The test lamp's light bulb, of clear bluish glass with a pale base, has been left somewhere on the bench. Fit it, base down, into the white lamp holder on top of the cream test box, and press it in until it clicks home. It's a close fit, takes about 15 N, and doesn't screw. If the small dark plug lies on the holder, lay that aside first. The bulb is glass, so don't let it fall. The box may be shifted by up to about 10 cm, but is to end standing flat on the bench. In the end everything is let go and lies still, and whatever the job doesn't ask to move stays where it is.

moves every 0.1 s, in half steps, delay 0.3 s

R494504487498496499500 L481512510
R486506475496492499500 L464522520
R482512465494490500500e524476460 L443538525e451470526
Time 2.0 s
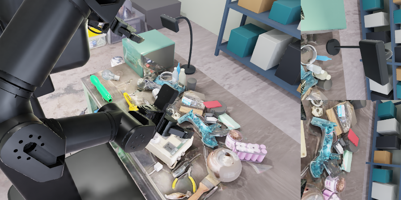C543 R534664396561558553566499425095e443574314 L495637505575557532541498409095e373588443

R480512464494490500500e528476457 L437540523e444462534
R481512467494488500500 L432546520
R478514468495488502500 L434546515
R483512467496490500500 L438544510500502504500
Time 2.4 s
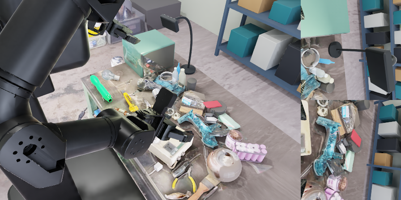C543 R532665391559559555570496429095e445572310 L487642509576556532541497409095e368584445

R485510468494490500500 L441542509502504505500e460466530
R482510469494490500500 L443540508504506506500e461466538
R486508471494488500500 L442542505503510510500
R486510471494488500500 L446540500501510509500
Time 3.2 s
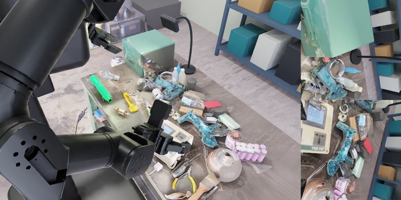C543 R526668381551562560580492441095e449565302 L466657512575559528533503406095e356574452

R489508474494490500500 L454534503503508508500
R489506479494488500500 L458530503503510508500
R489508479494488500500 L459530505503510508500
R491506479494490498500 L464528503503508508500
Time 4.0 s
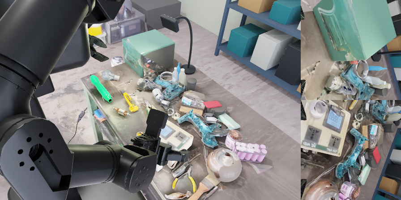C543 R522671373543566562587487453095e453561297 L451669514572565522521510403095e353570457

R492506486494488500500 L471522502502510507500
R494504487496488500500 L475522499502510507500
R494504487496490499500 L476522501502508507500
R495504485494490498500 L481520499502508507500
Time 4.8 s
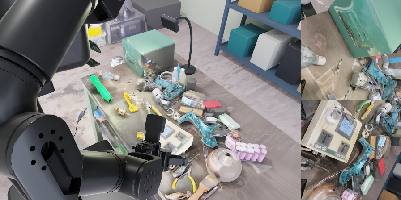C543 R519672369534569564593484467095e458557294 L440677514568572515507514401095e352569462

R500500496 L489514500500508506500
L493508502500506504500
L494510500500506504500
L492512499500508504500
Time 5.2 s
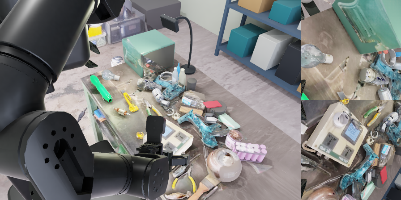C543 R518672367529572563595483475095e461556293 L438680515565575512501515401095e353568465

L492512499500508506500
L493512502500508506500
L497508501500506504500
hold
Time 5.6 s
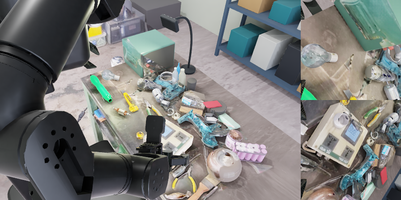C543 R518672367529572563595483476095e461556292 L436682515563577509496515401095e353568467

hold
hold
hold
L510510495
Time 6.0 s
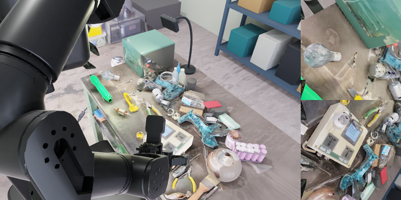C543 R518672367529572563595483476095e461556292 L435683515562578508494515401095e354569469

L518520492
L523524492501500498493
L520524493503500499493
L519524497502500501492
L516524498500500500494
L513524499500500500494
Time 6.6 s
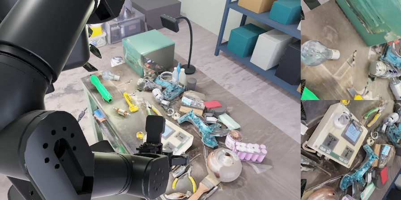C543 R518672367529572563595483476095e461556292 L439687513562578508493516402092e356572469

L513524499
L513520501
L511518500
L509518499
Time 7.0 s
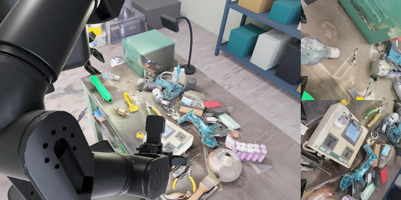C543 R518672367529572563595483476095e461556292 L441692513561579508492516402085e359575470

L509518499
L508516501
L508514501
L508514501
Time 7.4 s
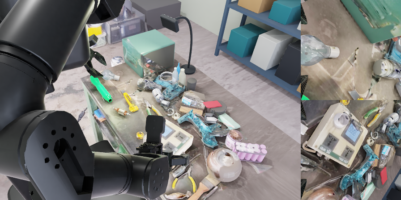C543 R518672367529572563595483476095e461556292 L443696513562578508492516402084e362578470

L506514500
L506512500
L507512498
L506508500503500499460
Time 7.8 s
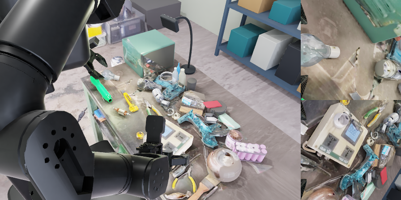C543 R518672367529572563595483476095e461556292 L444699513562578508492516402084e365580470

L504504500503500499460
L501500498500500500463
L501500498500500500479
L501500498500500500484
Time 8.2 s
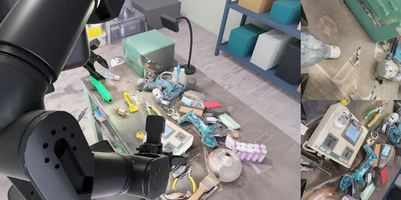C543 R518672367529572563595483476095e461556292 L445700514562578508492517402062e366582471

L501500498500500500484
L501500498500500500484
L514480503
L525458508
L549432500
L563424486
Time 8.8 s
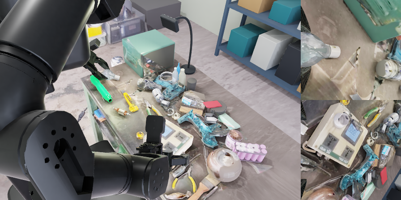C543 R518672367529572563595483476095e461556292 L445700513561579508492517402058e365581470

L573426462510516497490
L570436452518530498490
L558454445518532498490
L552464445515528500490
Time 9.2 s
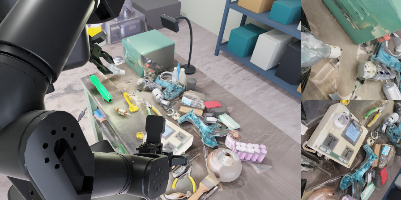C543 R518672367529572563595483476095e461556292 L457686511562578509488520403058e362578471

L537476454513522501490
L540474453513522499490
L543474450517524500490
L540476453513522499490
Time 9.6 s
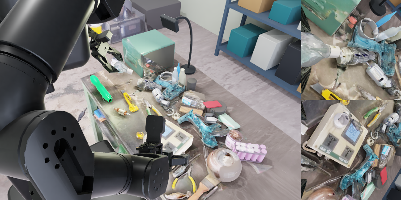C543 R518672367529572563595483476095e461556292 L467679500563577505469531410058e361576473

L541478451512522498490
L539480451515526500490
L535480454512522498490
L534482453513522499490
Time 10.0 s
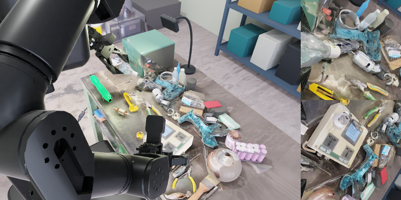C543 R518672367529572563595483476095e461556292 L474675492563577504456540420058e362576475

L538484446518526498490
L534486451512520498490
L532486452511522500490
L536484447517528500490
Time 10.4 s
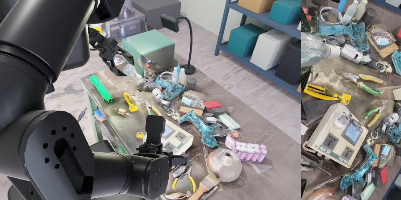C543 R518672367529572563595483476095e461556292 L481671482564576501443549434058e365578477

L530486456512520498490
L528488455512520498490
L533488449518528498490
L526490456512520498490
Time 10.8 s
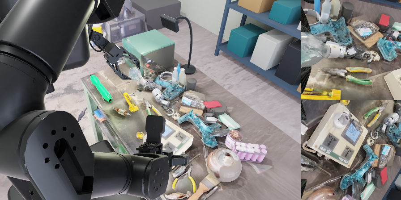C543 R518672367529572563595483476095e461556292 L487669472565576498434554448058e369580479

L526490456512520498490
L531490448518528498490
L539488434519534497490
L536490435519534497490
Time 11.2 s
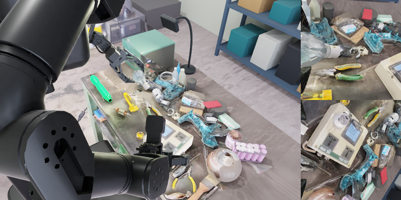C543 R518672367529572563595483476095e461556292 L492667464564576497428559465058e373583479

L533490438520532497490
L533490438520532497490
L530492439520532497490
L531492443520532497490
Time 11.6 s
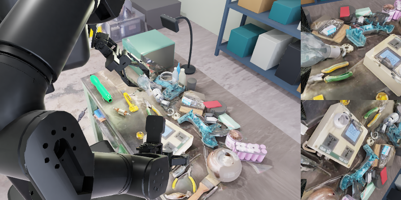C543 R518672367529572563595483476095e461556292 L498665451564576492423564492058e379587480

L528494445519534497490
L528494446519534495490
L524496449521532495490
L523494447520532497490
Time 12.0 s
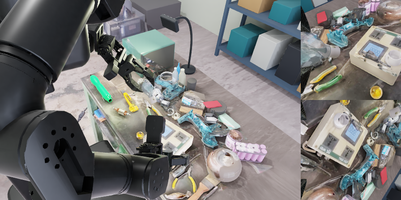C543 R518672367529572563595483476095e461556292 L504664439563576488426564520058e386591479

L522494450520532497490
L522494455521532495490
L520498454521532495490
L519498456521532495490
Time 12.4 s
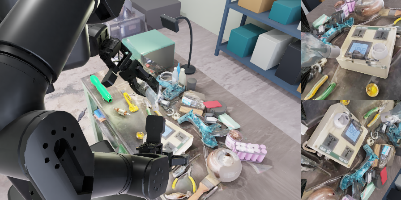C543 R518672367529572563595483476095e461556292 L508663429562577485435561546058e394593480

L517498457521534495490
L516498459519534495490
L515498463519532495490
L514498465521530495490
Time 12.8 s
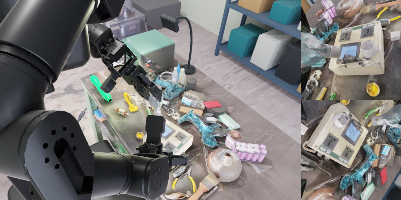C543 R518672367529572563595483476095e461556292 L510663419560578482451554568058e402595480

L512498464521532495490
L509498465520532493490
L507500471520532493490
L504502469519532495490
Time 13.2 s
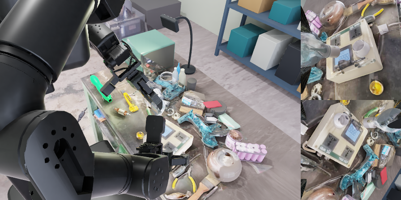C543 R518672367529572563595483476095e461556292 L512664411558579479470544585058e411595481

L507502472519530495490
L506502474520530493490
L503502475520532493490
L501502477519532495490
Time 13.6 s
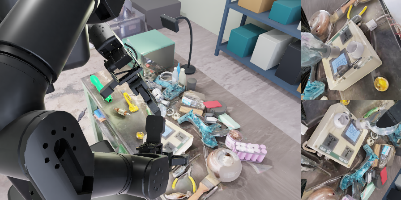C543 R518672367529572563595483476095e461556292 L512664405556580477492533594058e420595482

L500500478519530495490
L499502480520530493490
L498502484517528494490
L496502488515524495490
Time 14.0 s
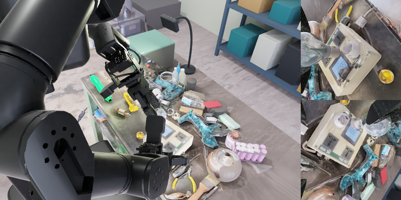C543 R518672367529572563595483476095e461556292 L512665400554581476514519597058e428594482

L500500494509514495490
L497502492503506499490
L493504491
L493504491
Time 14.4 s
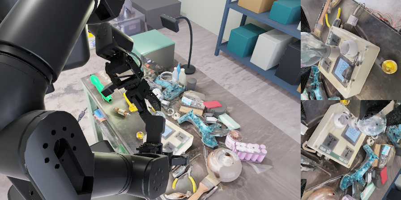C543 R518672367529572563595483476095e461556292 L511666397553581476530508595058e433593481

L489506489
L494504493
L497500497
hold
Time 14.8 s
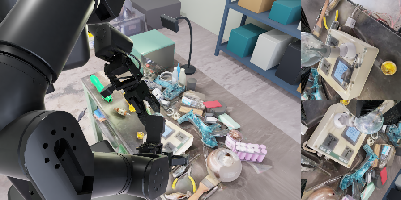C543 R518672367529572563595483476095e461556292 L509667396553581476531508595058e433593481

hold
L499506502
L497514501
L494520500
L494520500
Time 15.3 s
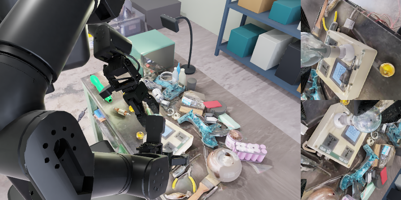C543 R518672367529572563595483476095e461556292 L509667395553581476531508595058e433593480

L497510501
L498508499
L501510498
L501514498
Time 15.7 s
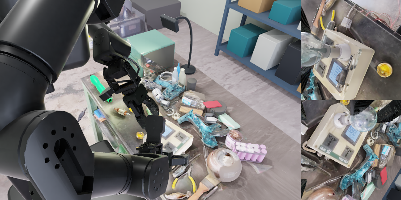C543 R518672367529572563595483476095e461556292 L508670396553582476531508595058e432593480

L499514497
L500510500
hold
hold
